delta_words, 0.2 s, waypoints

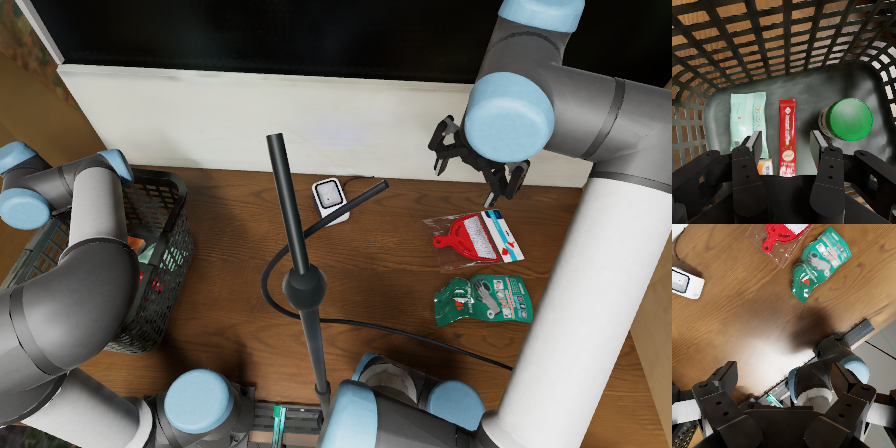R 210 505 412, 0 100 0, 72 0 -69, 85. L -535 868 516, 31 95 -11, -33 0 -94, 45. Camera 1081, 1 83 55, 100 -1 0

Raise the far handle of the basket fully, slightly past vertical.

R near 1 L right 10 up 100 away 47 tipaway 0 open 1
